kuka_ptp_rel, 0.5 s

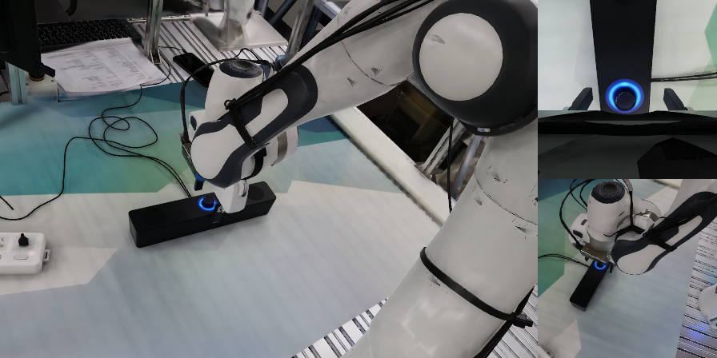R joints 4 10 2 -146 -1 155 -33, 452 48 63, -1 -1 -100, 100 -9 -1, 81. Camera -32 458 771, 47 -56 -68, -55 -79 27

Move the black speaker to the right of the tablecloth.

PTP_REL {A1 -0.25, A2 1.78, A3 0.18, A4 0.53, A5 0.30, A6 0.91, A7 -0.71}
GRIP(25.2)
